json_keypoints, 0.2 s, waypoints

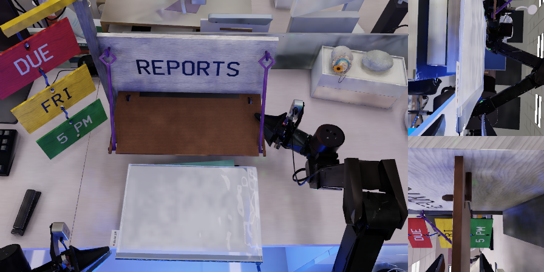R 479 -219 130, 63 78 0, 2 -2 -100, 27. L 178 173 110, 35 -93 -11, 3 -10 99, 30. Camera 6 -6 899, 49 -7 -87, -10 -99 3
{"right": {"points": [403.8, -312.7, 131.0, 478.3, -218.6, 154.0, 479.4, -219.7, 106.9]}, "left": {"points": [136.2, 284.3, 123.2, 178.9, 170.1, 134.9, 177.3, 175.2, 85.4]}}

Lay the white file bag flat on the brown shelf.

{"right": {"points": [377.6, -344.4, 131.1, 449.7, -247.9, 152.7, 449.5, -249.0, 104.5]}, "left": {"points": [136.3, 284.4, 123.2, 179.0, 170.1, 135.2, 177.4, 175.3, 85.1]}}
